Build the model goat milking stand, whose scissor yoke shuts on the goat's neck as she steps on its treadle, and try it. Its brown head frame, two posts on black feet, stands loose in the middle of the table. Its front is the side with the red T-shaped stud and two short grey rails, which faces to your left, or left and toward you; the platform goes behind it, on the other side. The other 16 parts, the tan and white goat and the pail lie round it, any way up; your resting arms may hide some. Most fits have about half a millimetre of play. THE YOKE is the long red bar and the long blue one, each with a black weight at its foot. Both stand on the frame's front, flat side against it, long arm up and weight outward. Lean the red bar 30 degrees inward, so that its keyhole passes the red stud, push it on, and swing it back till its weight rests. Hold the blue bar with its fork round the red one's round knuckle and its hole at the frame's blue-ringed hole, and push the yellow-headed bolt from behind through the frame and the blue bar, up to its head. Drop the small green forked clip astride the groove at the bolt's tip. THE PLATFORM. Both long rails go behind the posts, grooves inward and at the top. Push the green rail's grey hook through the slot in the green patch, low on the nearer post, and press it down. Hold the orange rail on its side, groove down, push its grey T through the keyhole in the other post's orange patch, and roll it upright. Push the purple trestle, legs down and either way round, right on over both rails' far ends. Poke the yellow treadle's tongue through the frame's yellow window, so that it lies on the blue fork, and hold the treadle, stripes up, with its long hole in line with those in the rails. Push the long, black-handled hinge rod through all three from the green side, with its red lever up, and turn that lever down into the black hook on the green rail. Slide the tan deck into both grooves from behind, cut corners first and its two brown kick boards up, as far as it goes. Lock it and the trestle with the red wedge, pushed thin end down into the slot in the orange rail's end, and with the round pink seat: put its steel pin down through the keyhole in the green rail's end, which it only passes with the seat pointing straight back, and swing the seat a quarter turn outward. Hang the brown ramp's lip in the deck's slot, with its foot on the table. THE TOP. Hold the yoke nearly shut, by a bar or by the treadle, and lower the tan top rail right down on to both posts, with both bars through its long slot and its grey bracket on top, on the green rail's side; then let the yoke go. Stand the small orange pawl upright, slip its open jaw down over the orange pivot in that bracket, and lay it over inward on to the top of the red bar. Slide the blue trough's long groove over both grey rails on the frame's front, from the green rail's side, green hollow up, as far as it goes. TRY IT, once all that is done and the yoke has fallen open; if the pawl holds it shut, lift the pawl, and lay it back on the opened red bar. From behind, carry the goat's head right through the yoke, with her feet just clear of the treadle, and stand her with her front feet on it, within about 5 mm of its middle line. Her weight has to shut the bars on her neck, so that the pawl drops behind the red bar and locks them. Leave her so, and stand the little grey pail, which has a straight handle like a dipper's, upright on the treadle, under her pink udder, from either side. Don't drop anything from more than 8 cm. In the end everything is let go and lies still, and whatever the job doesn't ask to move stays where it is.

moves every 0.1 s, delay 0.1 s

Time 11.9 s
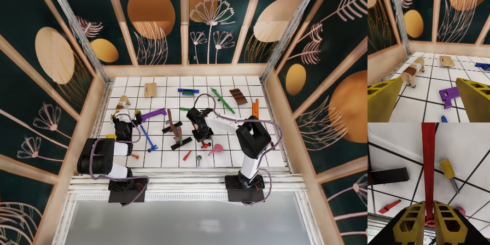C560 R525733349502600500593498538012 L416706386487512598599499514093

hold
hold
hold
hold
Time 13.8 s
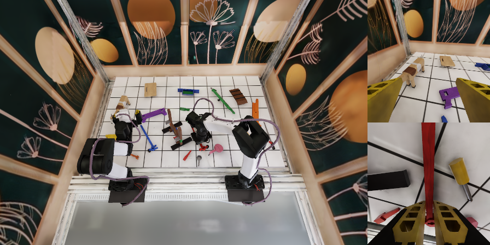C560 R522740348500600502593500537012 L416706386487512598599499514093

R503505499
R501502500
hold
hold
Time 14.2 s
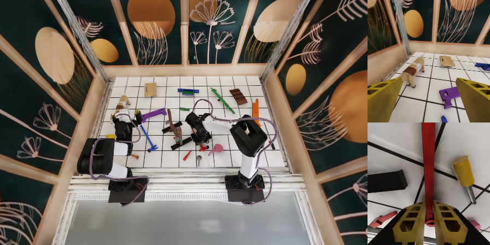C560 R523741348501600500593499537012 L416706386487512598599499514093

R501500501500500499514
R501500500500500499511
R500499500500500500509
hold
hold
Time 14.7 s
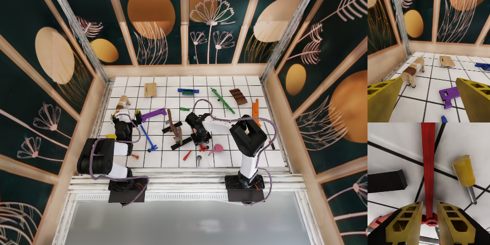C560 R523742348501600500593499537023 L416706386487512598599499514093

hold
R501499499499500499500
R503499498
R504493497498500498500
R506487495497500497500
R506479495497500497500
R504472496
R500468500500500500500
R498465503502500502500
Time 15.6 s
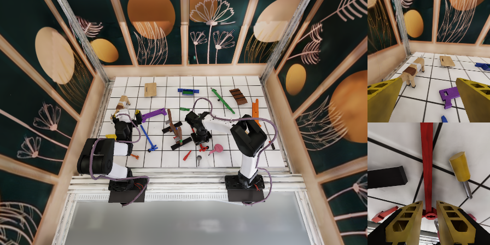C560 R523739347504600498593498537023 L416706386487512598599499514093

R498470503503500503500
R500476501503500503500
R502482499
R502485499
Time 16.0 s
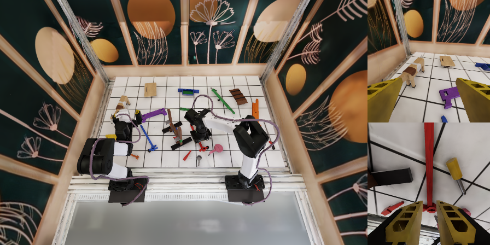C560 R522734348502600499593498537023 L416706386487512598599499514093

R502486499
R501486499
R501487500
R500491500
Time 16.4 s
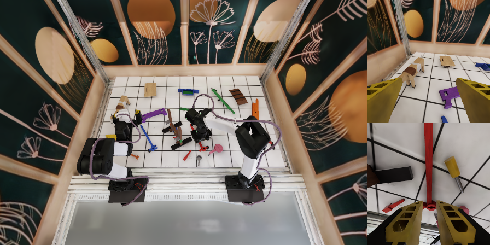C560 R523732348502600500593499537023 L416706386487512598599499514093

R500496501
hold
hold
hold
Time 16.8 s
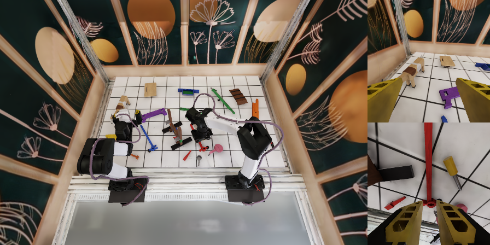C560 R523731348501600500593499537023 L416706386487512598599499514093

R505488501499500499500 L501498506495500500500
R511476501498500498500 L502497512490500499500
R523461510502502501500 L507469520491501498494
R534452519505504504500 L512442525494503497494
R548451524508508505500 L521429518494505495490
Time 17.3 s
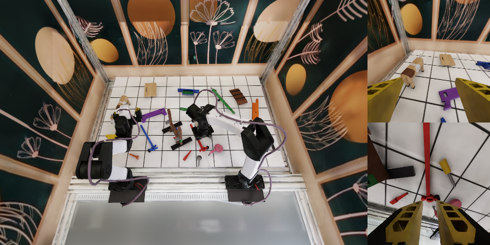C560 R525723350500600502593500536023 L417701390487518598599499513089

R552453525510508506500 L527434508490507493493
R556460520511508504500 L538448495483511490489
R558463517512508503500 L546455488479513488492
R560466512513509502500 L559467481474517486489
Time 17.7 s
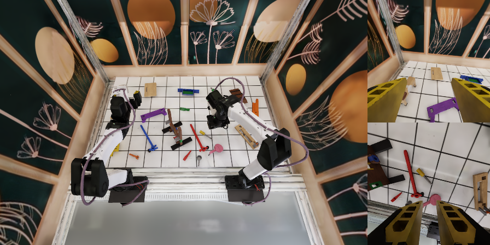C560 R542706358493599515597503523023 L426674396496519598600493505075

R562468509514510501500 L569477476471519484492
R564471502515511499500 L575498475466520484489
R565475496515511498500 L578518478462519485492
R560482490513511496500 L577536480460516487489
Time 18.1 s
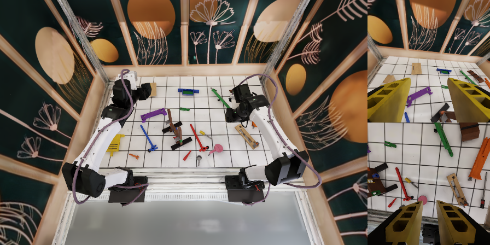C560 R562692360494594534600504507023 L449660393520537591597479487061

R555486488512511495500 L575540479461514488492
R540493491509508495500 L571539477463510489489
R531498493506507496500 L568536477464508490492
R517504499502503497500 L564539472464504493490
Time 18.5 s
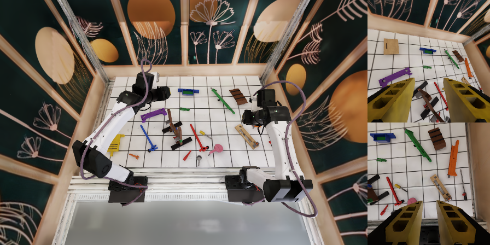C560 R579685354502588547600501493023 L475672389538563567591464482046

R510507503 L561542468463502495494
R504509505 L555547460461499498500
R504509505 L550548457460496501500
R504509506 L543551451458492505500
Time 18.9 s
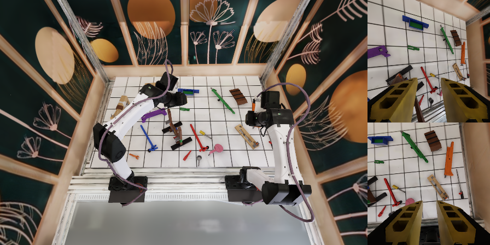C560 R581684353504587548600500491023 L496686382543581540590456492038

R504509506 L538552447458490508500
R504506506 L529553441457486513500
R503503507 L523554438457483518500
R502501508 L519554439461481521500
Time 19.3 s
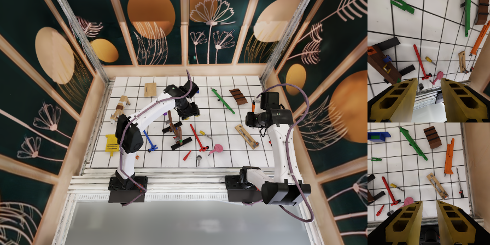C560 R582686352504588546600500491023 L511703368534593510592464514038

R501500508 L517555441464481523500
R501499506 L514558451472485519500
R501499504 L514558463480489515500
R501499501 L501548471487494511500
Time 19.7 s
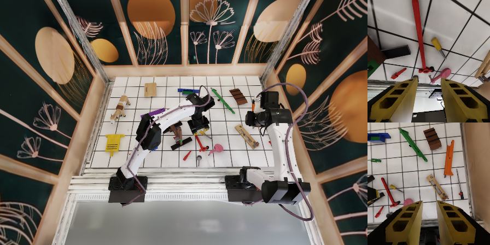C560 R582686354505588547600499491023 L520722354518597487593487533038

L493539476491497509500
L491524483493499507500
L494511489495499504500
L497504492496499503500
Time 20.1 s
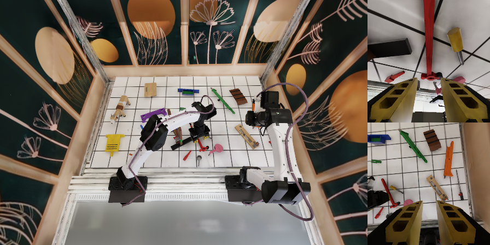C560 R582686354505588548600499491023 L520732349512597481593496537038

L496504491496499503500
L495504490496499504500
L495504490495499504500
L494504490496500504500
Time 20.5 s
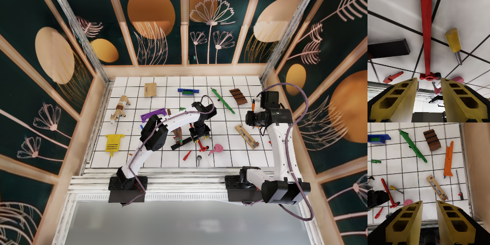C560 R582686354505588548600499491023 L520732349513597481593495537038

L494504491496500504500
L494504493496500504500
L494504495497500503500
L495502497
